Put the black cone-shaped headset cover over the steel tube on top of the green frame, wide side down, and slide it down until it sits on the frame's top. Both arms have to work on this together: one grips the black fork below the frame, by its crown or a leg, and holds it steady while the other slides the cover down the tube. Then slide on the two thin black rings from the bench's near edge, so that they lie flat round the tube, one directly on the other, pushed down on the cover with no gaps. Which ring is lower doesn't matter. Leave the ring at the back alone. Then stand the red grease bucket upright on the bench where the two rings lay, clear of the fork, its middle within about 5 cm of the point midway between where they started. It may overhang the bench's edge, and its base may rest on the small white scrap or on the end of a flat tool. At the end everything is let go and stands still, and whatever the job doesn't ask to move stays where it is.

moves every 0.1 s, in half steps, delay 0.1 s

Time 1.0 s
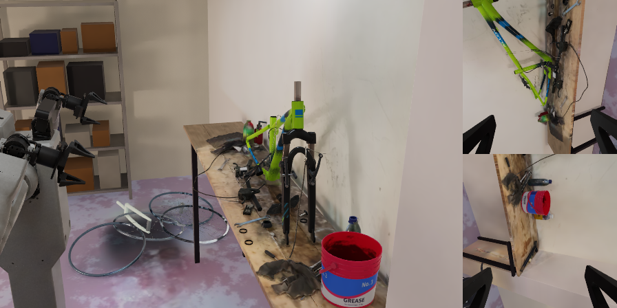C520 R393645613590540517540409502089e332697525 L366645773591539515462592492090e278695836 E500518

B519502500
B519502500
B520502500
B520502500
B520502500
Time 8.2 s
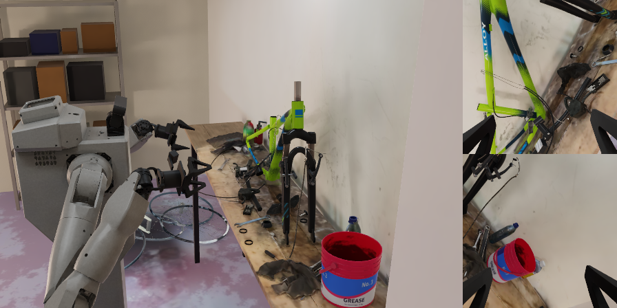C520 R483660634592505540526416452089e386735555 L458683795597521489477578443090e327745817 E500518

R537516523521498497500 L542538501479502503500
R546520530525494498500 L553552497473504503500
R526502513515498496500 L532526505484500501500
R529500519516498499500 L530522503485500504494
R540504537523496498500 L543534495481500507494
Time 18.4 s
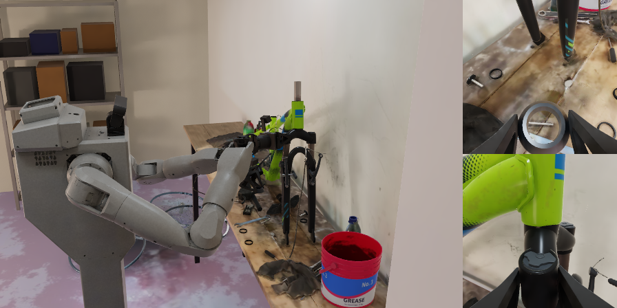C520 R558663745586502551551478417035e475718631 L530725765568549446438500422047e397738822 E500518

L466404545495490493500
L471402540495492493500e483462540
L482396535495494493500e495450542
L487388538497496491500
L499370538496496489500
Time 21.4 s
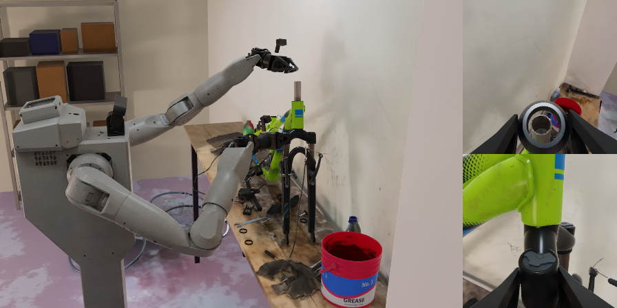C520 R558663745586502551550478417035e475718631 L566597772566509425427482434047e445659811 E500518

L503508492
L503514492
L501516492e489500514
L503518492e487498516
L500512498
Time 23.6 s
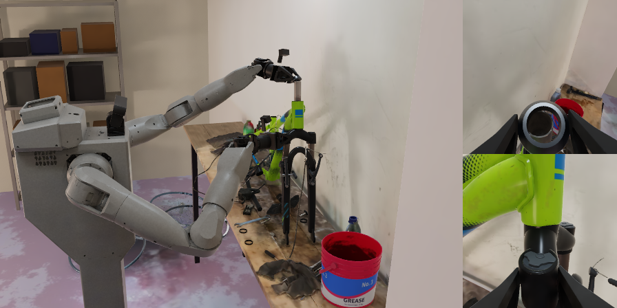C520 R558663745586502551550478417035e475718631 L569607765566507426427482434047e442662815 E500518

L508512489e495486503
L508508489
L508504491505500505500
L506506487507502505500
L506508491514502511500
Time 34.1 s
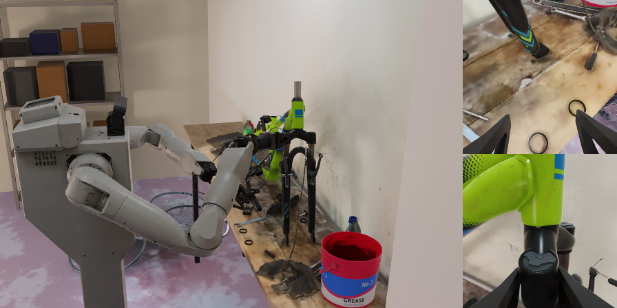C520 R558663745586502551550478416035e475718631 L517737730576556467459501409061e412699836 E500518

L502526452496498501500e528542470
L510530455498494502500
L510540445500494502500
L505524450
L508526465
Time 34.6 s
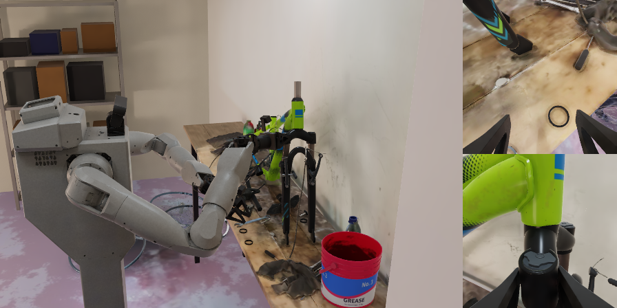C520 R558663745586502551550478416035e475718631 L516746716574558467460500408061e420707828 E500518

L515530484
L517534487498494500500e506538477
L511532484e504538476
L507522485
L507520495
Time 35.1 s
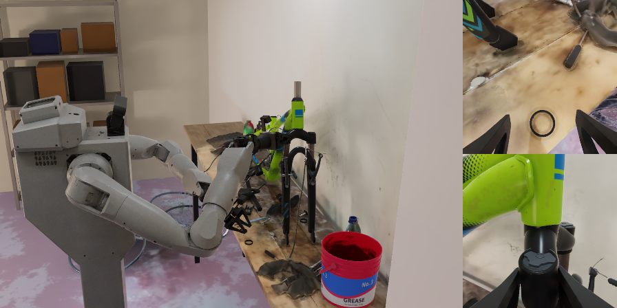C520 R558663745586502551550478416035e475718631 L517754711574559468461499408061e422714823 E500518

L512512502
L515508505
L513510504
L510512500
L510510500
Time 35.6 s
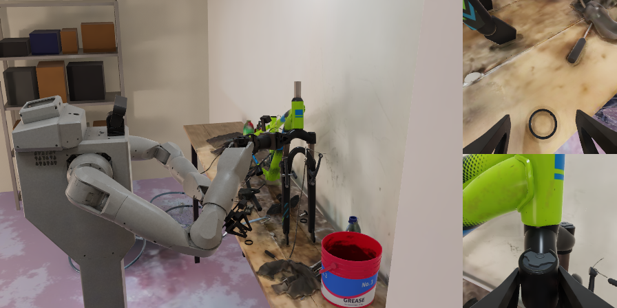C520 R558663745586502551550478416035e475718631 L519757712575558469462500408061e423715822 E500518

L510508502
L510504504
L510498504
L510496502
L510494502
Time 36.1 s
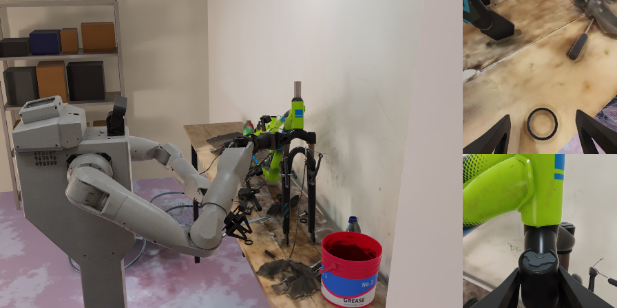C520 R558663745586502551550478416035e475718631 L519759712575558469462500408061e423716822 E500518

L508494501
L506496503
L504496503
L504498503
hold
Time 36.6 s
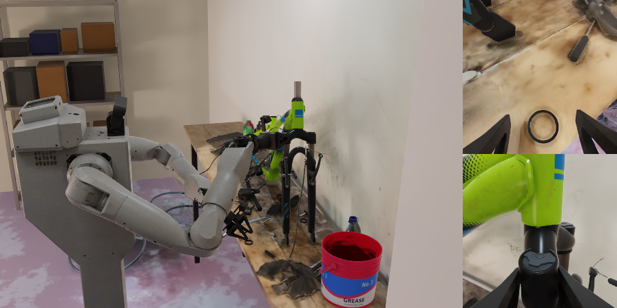C520 R558663745586502551550478416035e475718631 L520759712576558469462500407061e422716822 E500518

hold
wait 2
L483490507
L463480514
L456476519
L462482522
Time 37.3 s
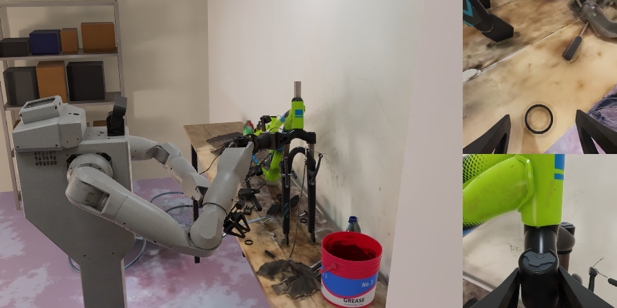C520 R558663745586502551550478416035e475718631 L515755713575557468461499408061e420715824 E500518

L471486517
L478490512e478506512
L482490509e480508509
L480498509
L479504506
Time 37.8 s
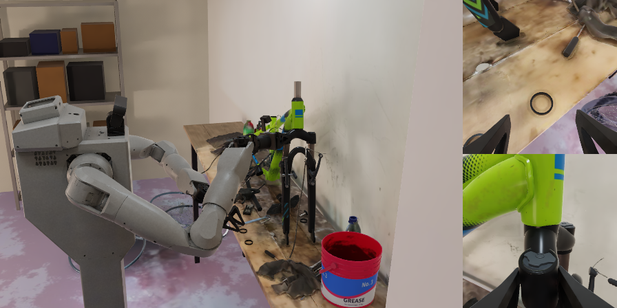C520 R558663745586502551550478416035e475718631 L510752716576557468462498408061e416715828 E500518

L483500507
L484498507
L484498507
L486498508
L491502505
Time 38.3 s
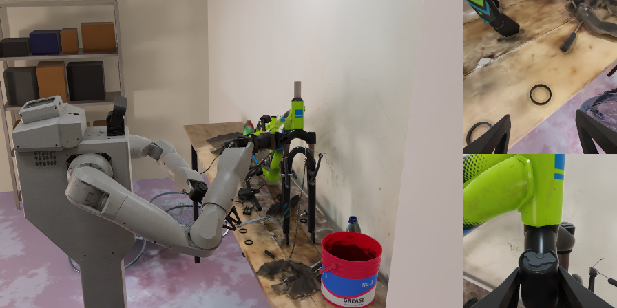C520 R558663745586502551550478416035e475718631 L507750717576557468462499408061e414714829 E500518

L495504503
L496504501
L496504501
L496504501
L496504501
L496504501
L498502500
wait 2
L517506493
L535512484
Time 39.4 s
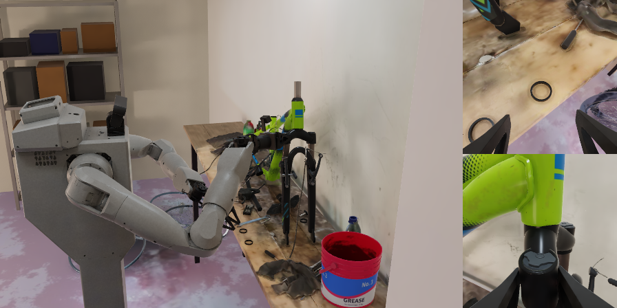C520 R558663745586502551550478416035e475718631 L507751718576557469462499407061e414714829 E500518

L546518480
L543516475
L534514480
L529510487e514520478
L522506490e509518483
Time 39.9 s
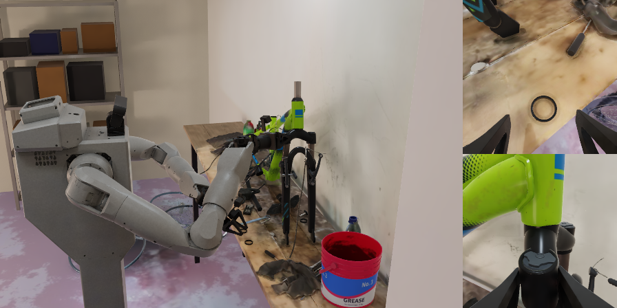C520 R558663745586502551550478416035e475718631 L516755714576558469463499407061e419717824 E500518

L512512492
L504520490
L505518493
L507514495
L507512495
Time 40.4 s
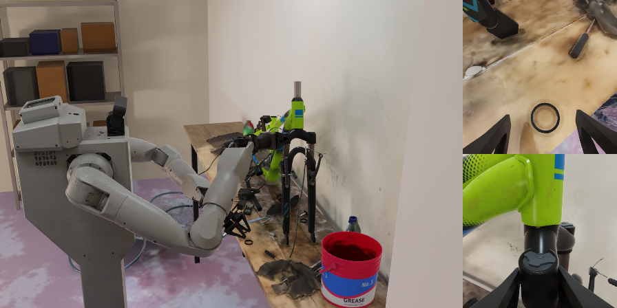C520 R558663745586502551550478416035e475718631 L518758714576558469463499407061e420719822 E500518

L507512495
L503508494
L503502494
L503498496
L503498496
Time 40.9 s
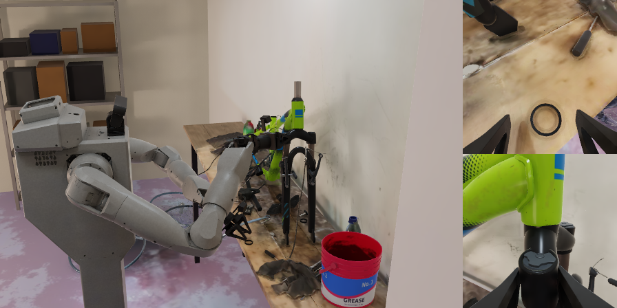C520 R558663745586502551550478416035e475718631 L518760713575558469463499407061e420720822 E500518

L503498496
L503498496
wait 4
L502510498502500498500
L505520495
L503528494
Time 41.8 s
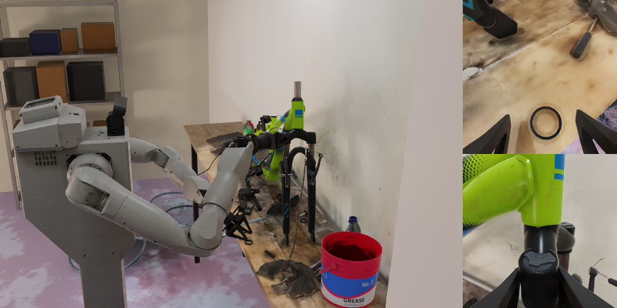C520 R558663745586502551550478416035e475718631 L519761713576557470463501407061e420720821 E500518

L501530496
L500520498
L500516500
L498516500
L498516500
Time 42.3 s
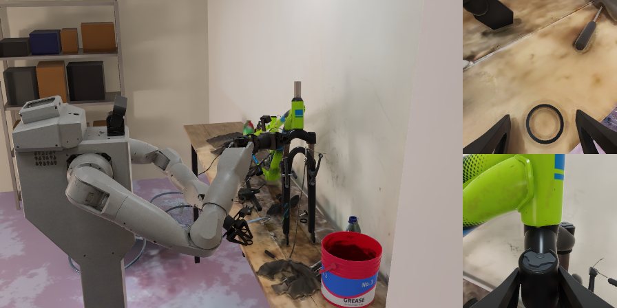C520 R558663745586502551550478416035e475718631 L520765712576557470462501407061e420722820 E500518

L496518501e490516496
L494524501e489518496
L491530503
L491530503
L491528503501502506500
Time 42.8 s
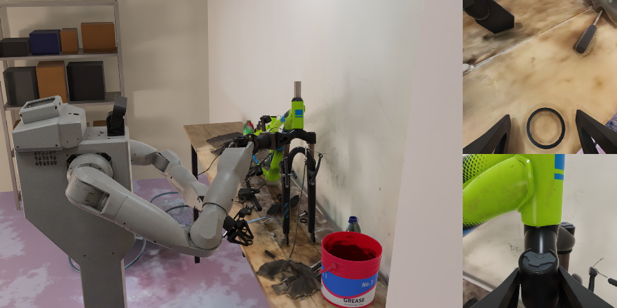C520 R558663745586502551550478416035e475718631 L521765712578554469463501407061e419724819 E500518

L491528503501502506500
L489528502501500506460
L489528502501500506460
L484528497501502508460
L479528490498504510468
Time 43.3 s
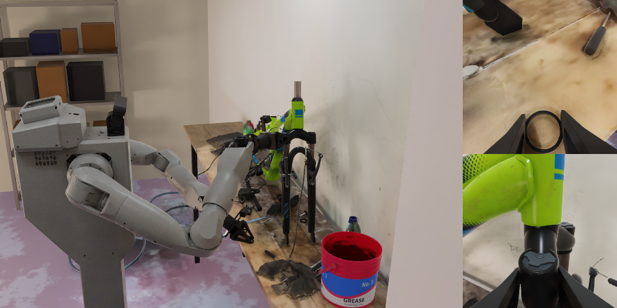C520 R558663745586502551550478416035e475718631 L522765714579554471464503407033e419724819 E500518

L481528491499504508468
L479528490499504508468
L479528490498504510490
L480528488498504510490
L479528490499504508490
L479528490499504508490
L481528491498504510490
L481528491498504510490
L480528488499504508490
L479528490499504508490
L479524490499504508525
L481522491499504508525
L481522491501504508522
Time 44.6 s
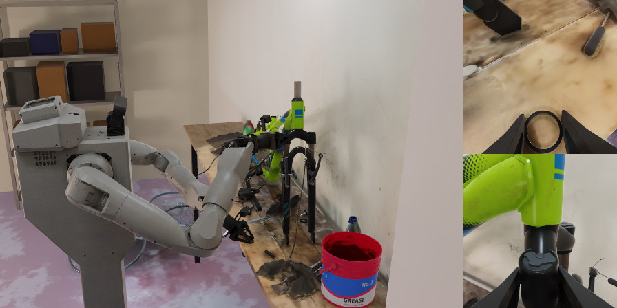C520 R558663745586502551550478416035e475718631 L521765712578554468462501408052e419724820 E500518

L486524502503500509505
L482502501500502510500
L474480497500502512500
L476480498500502510500
L487482496499502506500
